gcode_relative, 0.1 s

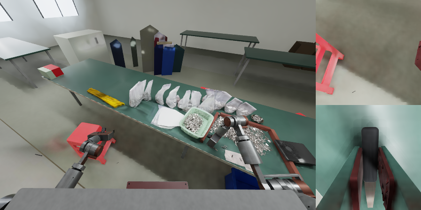R 448 -417 16, 1 0 -100, 64 -77 1, 12. L 560 425 12, 74 1 -67, 2 -100 1, 84. Base. Camera 63 -1 816, 72 0 -69, 1 -100 0

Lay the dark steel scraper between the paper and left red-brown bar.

T1 G91 G1 X-0.4 Y-0.2 Z-0.5 A0.0 B0.1 C0.0 S30.2
